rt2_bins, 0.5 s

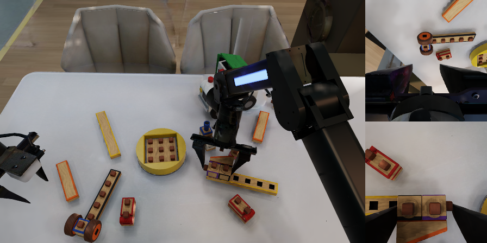R 371 -110 53, -39 17 -91, 39 92 0, 74. L 296 305 178, -25 -44 -86, 88 -47 -1, 51. Camera 5 27 702, 64 -7 -76, -11 -99 0

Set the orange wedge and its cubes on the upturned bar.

0 114 149 131 127 128 179 152 128 128 128 128 128 128 100
